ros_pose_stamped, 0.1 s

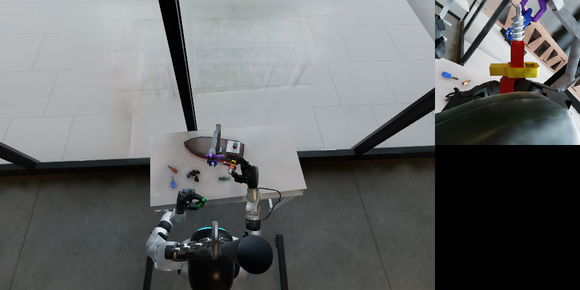R 327 -83 235, 37 93 -3, 72 -26 65, 16, tips -28 73 131, -23 91 128, -57 44 58. L 202 45 169, -5 -97 24, 49 18 85, 24, tips 23 62 121, 23 90 125, 50 34 46. Camera 26 -8 1100, 42 -2 -91, -2 -100 1
right_pose: {position: {x: 0.3265, y: -0.0834, z: 0.2349}, orientation: {x: -0.417, y: -0.584, z: -0.676, w: 0.169}}
right_gripper: {position: 0.0163}
right_thumb: {thumb_x: -0.0283, thumb_y: 0.0735, thumb_z: 0.1306}
right_index: {index_x: -0.0231, index_y: 0.0911, index_z: 0.1277}
right_middle: {middle_x: -0.0572, middle_y: 0.0439, middle_z: 0.0577}
left_pose: {position: {x: 0.2015, y: 0.0450, z: 0.1693}, orientation: {x: 0.601, y: 0.135, z: -0.215, w: 0.757}}
left_gripper: {position: 0.0243}
left_thumb: {thumb_x: 0.0227, thumb_y: 0.0619, thumb_z: 0.1212}
left_index: {index_x: 0.0228, index_y: 0.0899, index_z: 0.1253}
left_middle: {middle_x: 0.0497, middle_y: 0.0342, middle_z: 0.0463}

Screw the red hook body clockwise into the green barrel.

right_pose: {position: {x: 0.3240, y: -0.0714, z: 0.2167}, orientation: {x: -0.444, y: -0.615, z: -0.647, w: 0.082}}
right_gripper: {position: 0.0000}
right_thumb: {thumb_x: -0.0283, thumb_y: 0.0740, thumb_z: 0.1303}
right_index: {index_x: -0.0232, index_y: 0.0915, index_z: 0.1279}
left_pose: {position: {x: 0.2023, y: 0.0459, z: 0.1820}, orientation: {x: 0.526, y: 0.182, z: -0.258, w: 0.790}}
left_gripper: {position: 0.0000}
